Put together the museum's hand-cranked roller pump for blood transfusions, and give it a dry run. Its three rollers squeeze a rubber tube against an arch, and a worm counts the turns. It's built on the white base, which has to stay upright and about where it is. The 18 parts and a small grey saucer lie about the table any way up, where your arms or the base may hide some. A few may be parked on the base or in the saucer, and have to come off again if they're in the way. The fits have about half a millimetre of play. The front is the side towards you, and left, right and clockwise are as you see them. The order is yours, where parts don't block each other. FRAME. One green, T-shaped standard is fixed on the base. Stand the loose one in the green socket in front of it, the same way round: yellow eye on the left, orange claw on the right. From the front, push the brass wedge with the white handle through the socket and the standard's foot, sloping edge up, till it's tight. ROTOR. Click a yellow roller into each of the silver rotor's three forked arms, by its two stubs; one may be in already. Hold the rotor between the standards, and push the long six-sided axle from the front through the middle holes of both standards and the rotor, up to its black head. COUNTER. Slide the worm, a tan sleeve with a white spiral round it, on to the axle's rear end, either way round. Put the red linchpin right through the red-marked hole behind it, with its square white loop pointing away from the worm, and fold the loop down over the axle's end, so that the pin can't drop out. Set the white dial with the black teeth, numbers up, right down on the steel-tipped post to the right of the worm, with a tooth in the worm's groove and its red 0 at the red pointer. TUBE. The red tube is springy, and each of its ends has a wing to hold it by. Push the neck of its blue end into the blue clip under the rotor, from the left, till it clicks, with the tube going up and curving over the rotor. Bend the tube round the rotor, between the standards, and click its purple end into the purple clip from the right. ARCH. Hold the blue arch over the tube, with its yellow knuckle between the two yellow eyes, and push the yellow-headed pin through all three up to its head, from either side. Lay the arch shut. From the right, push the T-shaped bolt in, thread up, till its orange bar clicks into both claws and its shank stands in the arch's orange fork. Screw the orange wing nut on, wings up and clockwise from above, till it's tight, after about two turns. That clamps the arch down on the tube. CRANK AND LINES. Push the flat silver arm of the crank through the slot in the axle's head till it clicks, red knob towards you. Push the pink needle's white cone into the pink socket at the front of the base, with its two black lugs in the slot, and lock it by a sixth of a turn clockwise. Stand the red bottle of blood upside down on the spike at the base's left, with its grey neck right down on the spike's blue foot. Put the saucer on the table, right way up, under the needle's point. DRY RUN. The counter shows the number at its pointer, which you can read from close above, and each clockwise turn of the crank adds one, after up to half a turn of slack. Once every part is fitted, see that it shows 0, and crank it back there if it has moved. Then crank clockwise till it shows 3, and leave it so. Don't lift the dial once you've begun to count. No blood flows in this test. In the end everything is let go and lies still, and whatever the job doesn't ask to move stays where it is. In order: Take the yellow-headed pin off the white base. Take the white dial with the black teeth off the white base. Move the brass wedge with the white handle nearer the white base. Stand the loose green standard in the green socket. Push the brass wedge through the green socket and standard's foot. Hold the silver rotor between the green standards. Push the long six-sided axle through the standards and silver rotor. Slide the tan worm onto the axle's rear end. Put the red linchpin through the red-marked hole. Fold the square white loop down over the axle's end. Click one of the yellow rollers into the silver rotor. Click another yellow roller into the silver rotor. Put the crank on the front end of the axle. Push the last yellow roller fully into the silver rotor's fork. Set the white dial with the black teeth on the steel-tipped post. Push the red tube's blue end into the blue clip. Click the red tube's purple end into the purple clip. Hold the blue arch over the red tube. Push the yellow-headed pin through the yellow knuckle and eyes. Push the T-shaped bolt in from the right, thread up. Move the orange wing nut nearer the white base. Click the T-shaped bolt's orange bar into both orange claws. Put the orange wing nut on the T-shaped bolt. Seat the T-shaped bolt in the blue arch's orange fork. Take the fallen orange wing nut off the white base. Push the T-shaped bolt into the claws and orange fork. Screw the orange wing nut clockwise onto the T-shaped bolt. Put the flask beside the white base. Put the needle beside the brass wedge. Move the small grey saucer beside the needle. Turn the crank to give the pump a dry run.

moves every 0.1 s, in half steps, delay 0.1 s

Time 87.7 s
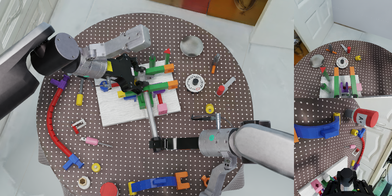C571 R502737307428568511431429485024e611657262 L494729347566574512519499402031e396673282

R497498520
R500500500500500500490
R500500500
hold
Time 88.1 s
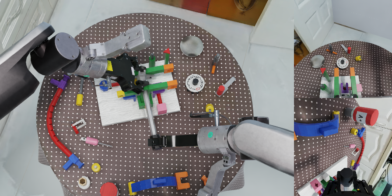C571 R502737308427568511431429485024e610657263 L494729347566574513519500402031e396673283

hold
hold
L500502498500498496490
L500502500499498490490
L500502500499498492490
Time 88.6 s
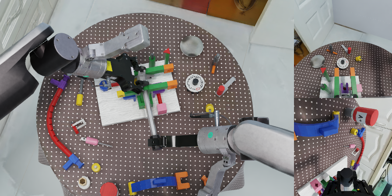C571 R502737308427568511431429485024e610657263 L494729347567573513520499402031e396673282

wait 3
R500500502
R500500504
R499500510
R497498516
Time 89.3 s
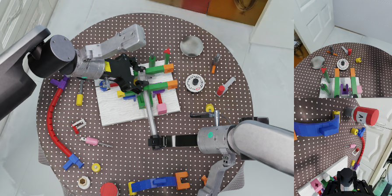C571 R502737308428568511431429486024e610657263 L494729347569571513520499402031e395675281

R497498516
R499500514
R499500516
R499500514
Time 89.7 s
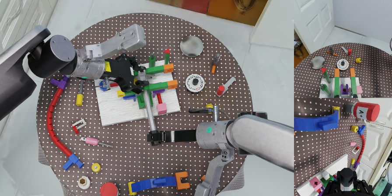C571 R501737311427568511431429486024e608657264 L494729347569571513521499402031e395675281

R499500514
R497500516
R500500500
R500500500500500500490
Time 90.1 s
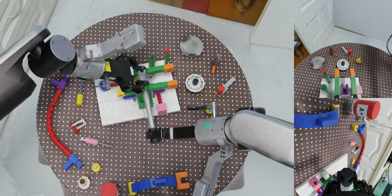C571 R500737312427568510431429486024e607657266 L494729347569571514521499402031e395675281

hold
hold
hold
hold
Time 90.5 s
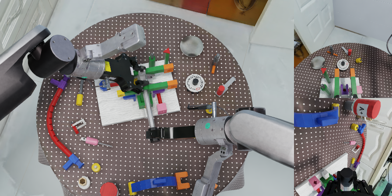C571 R500737312427568510431429486024e607657266 L494729347569571514521499402031e395675281

R502498496
R502496494500498498490
R502496494
R500498496
R498498502
R497498508
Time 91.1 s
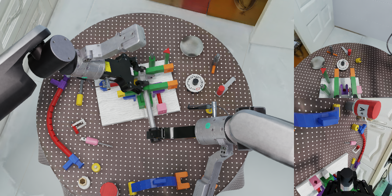C571 R501737312428569510431430485024e607656266 L494729347569571513520499402031e395675281

R497498510
R497498514
R500500500
R500500500500500500490
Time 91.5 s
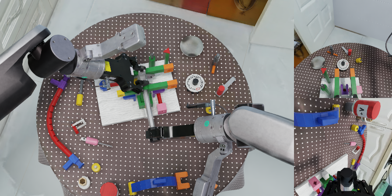C571 R500737312428569509431429485024e607656267 L494729347569571514521499402031e395675281

hold
hold
hold
hold
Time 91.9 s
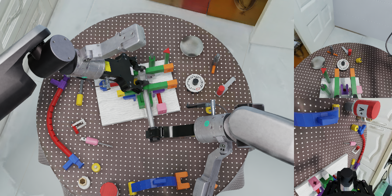C571 R500737313428569508431429485024e607656267 L494729347569571514521499402031e395675281

hold
L500502498502502500490
hold
hold
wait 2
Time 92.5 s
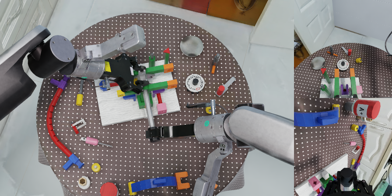C571 R500737313428569508431429485024e607656267 L494729347569571514520500402031e395675281

R504500498
R506498498500496498490
R506498498
hold
R498500504
R497500510
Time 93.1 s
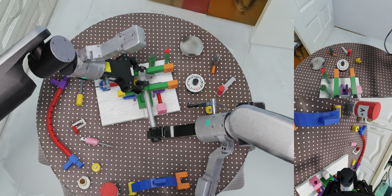C571 R501737312428569507430430485024e607656267 L494729347569571514520500402031e395675281

R497500512
R497498518
R500500500500500500490
R500500500
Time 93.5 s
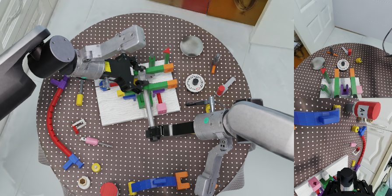C571 R500737313428570505431430485024e606656268 L494729347569571514520500402031e395675281

hold
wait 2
L500504500498498500490
L500504500496498500490
L500504500
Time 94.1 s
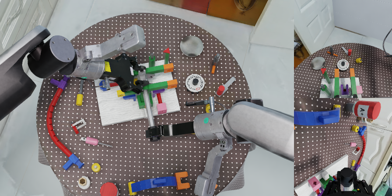C571 R500737313428570506431430485024e606656268 L494729347569571514520499402031e395675281

L500504500
L500504500
L500504500
L500504500
L500504500
L500504500
L500504500
R502498498498498500490 L500504500
R502498496 L500504500
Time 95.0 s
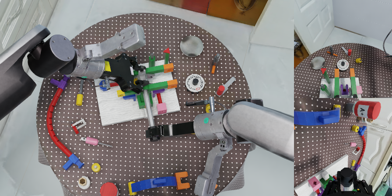C571 R500737313428570506431430485024e606656268 L494729347569571513520499402031e395675281

hold
hold
R498498504
R497498508
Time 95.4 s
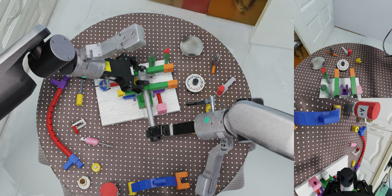C571 R501737313428570505431430485024e606656268 L494729347569571513520499402031e395675281

R497500512
R495500516
R500500500500500500490
R500500500 L500504498
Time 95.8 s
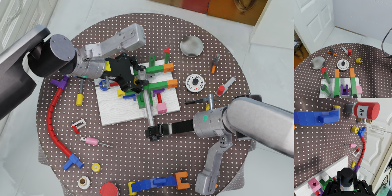C571 R500737313428570503431430485024e605656269 L494729347569571514520499402031e395675281

L500504498
L500504498
L500504498
L500504498
L498506498
L498506498
L500506498
L500506498
L498506498
L498506498
L498506498
L500506498
L500506498
L500502500
L500500500
L500500500500500500515
L500500500500500500515
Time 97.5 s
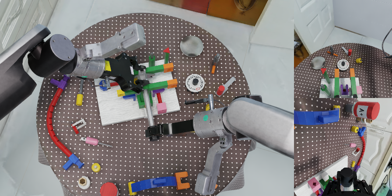C571 R500737313428570504431429485024e605656269 L494729347569571513520499402031e395675281

L500500500500500500513
L502492504
L502492504
L502492504
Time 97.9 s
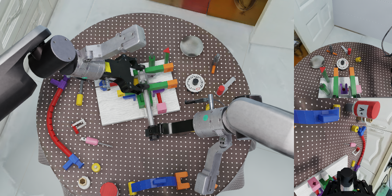C571 R500737314428570504431430485024e605656269 L494730347569571513520498402044e395675281

L502492504
L502492504
L500492504
L500494502
L502496502
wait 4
L486482497
L470466494
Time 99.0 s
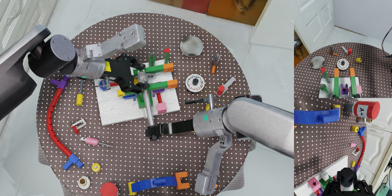C571 R500737313428570504431430485024e605656269 L494729347569571513520498402044e394674281

L458458495
L460458495
L476474496
L492490499
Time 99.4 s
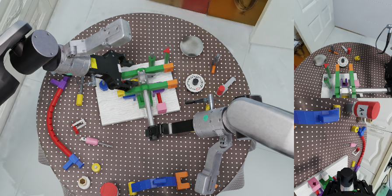C571 R500737313428570504431430485024e605656269 L487722346569571513520498402044e390671278

hold
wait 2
R502498502498498500490
R504496506498496500490
R502498506
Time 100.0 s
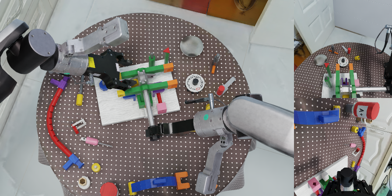C571 R500737313428570502431429485024e605656269 L486721346569571514521499402044e389670278

R500498504
R498498506
R499498508
R499498510
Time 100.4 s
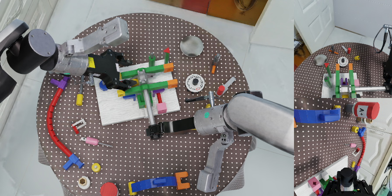C571 R500737314428570502431429484024e604656270 L486721346569571513521499402044e389670278

R499498510
R497498514
R495498518
R495498516
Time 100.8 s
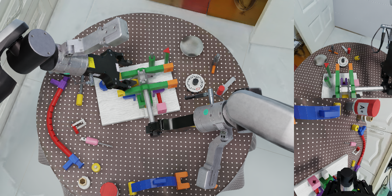C571 R500737315428570501431429484024e603656271 L486721346569571513521499402044e389670278

R497498516
R497498516
R495500514
R495500514
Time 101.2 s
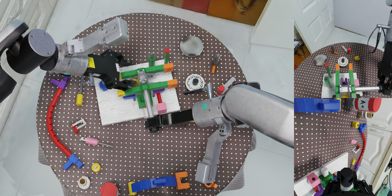C571 R500737319428570502431430484024e602656272 L486721346569571513521499402044e389670278

R495498516
R497498514
R495498514
R495498516
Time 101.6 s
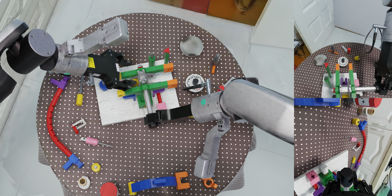C571 R499737321428570502431430484024e600656274 L486721346569571513521499402044e389670278

R495498514
R495498514
R495498514
R495498514
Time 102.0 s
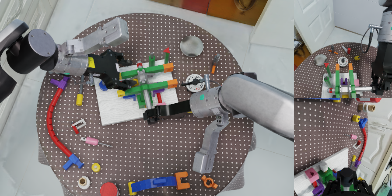C571 R499737324429570502431430484024e599656275 L486721346569571513521499402044e389670278

R495500514
R495500516
R497498514
R497498514
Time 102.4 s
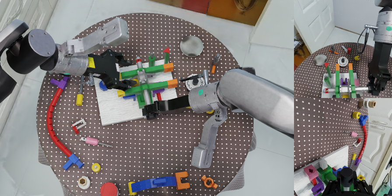C571 R498737326428570502431430484024e597657276 L486721346569571513521499402044e389670278

R495498514
R495498514
R495498514
R495498516
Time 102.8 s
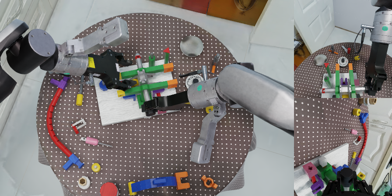C571 R497737329429570502431430484024e595657278 L486721346569571513521499402044e389670278

R495498514
R495498514
R495500516
R495498514
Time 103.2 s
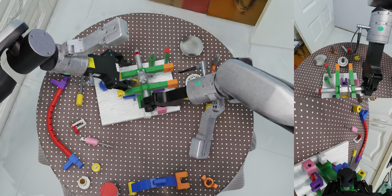C571 R497737331429570502431430484024e594657279 L486721346569571513520499402044e389670278

R497498514
R495498514
R495500514
R497500514
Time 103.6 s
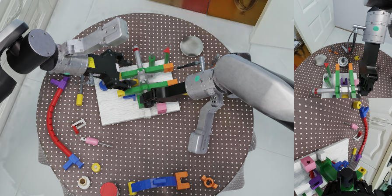C571 R496737334428570502431430484024e592657280 L486721346569571513520499402044e389670278

R497498514
R497498510
R498498506
hold
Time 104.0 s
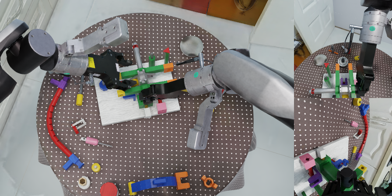C571 R496737336428570502431430484024e590658281 L486721346569571513520499402044e389670278

hold
L479508481502496496500
L455514463503492490500
L460516471502494494500
L464516466502494494500
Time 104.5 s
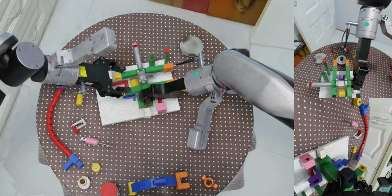C571 R496737336428570502431429484024e590658281 L483722342571568516523499403044e384671272

L463512456505494490500
L448522447503492492500
L466516464502494496500
L471516460502494496500
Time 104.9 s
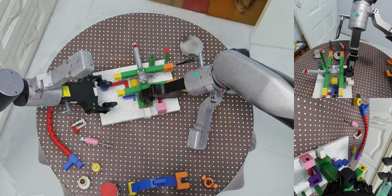C571 R496737336428570502431429484024e590658281 L475725334574564521527500404044e376670261

L472516448504496494500
L464524434502494494500
L475518452500496496500
L475520452500496496500
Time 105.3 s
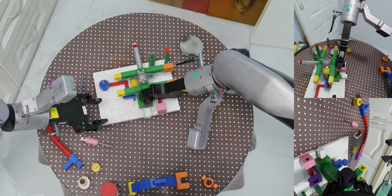C571 R496737336428570502431429484024e590658281 L469728323576560525530501405044e370666249

L474518446502496494500
L467526432500494496500
L477518451
L475522452500496496500
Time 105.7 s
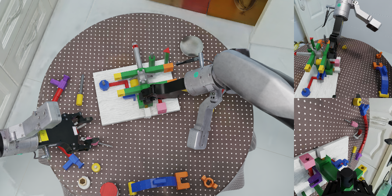C571 R496737336428570502431429484024e590658281 L464732313578557528533501406044e366660240

L472522446504494494500
L466532434502494494500
L477522453
L475528458500494496500
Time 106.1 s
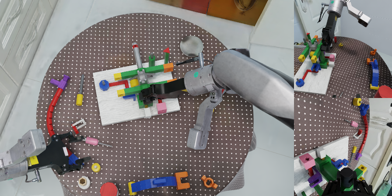C571 R496737336428570502431429484024e590658281 L459735303579552531536502407044e365654234

L475532452503492492500
L468546440501492490500
L475534460500494494500
L478536463500494494500
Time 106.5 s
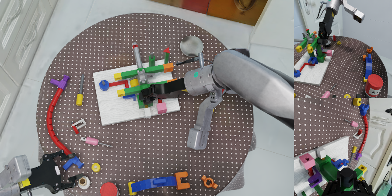C571 R496737336428570502431429484024e590658281 L454741293581547536540501408044e365652231

L478536465503492492500
L477544461501492492500
L484534469501494492500
L486528475502496494500
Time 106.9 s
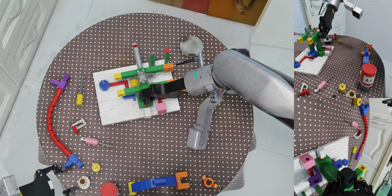C571 R496737336428570502431429484024e590658281 L450747287581542541545501410044e365654232

L491518485
L493516486500498498500
L493514488
L493514486500498498500
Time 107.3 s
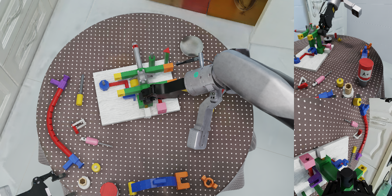C571 R496737336428570502431429484024e590658281 L448751284582539543547500412044e365656233

L493512490502496498500
L495512488502498498500
L495512488500498496500
L493512490
